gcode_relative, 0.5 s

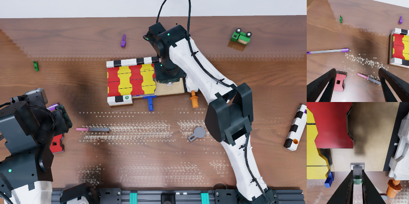R 408 -11 76, 0 -2 -100, 13 -99 2, 13. L 243 339 213, 68 25 -69, 33 -94 -1, 68. Camera 54 30 794, 35 2 -93, 0 -100 -2

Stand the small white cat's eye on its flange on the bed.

T1 G91 G1 X-0.7 Y1.0 Z-4.1 A0.0 B0.0 C0.0 S0.1
T2 G91 G1 X0.0 Y0.0 Z0.0 A0.0 B0.0 C0.0 S68.1
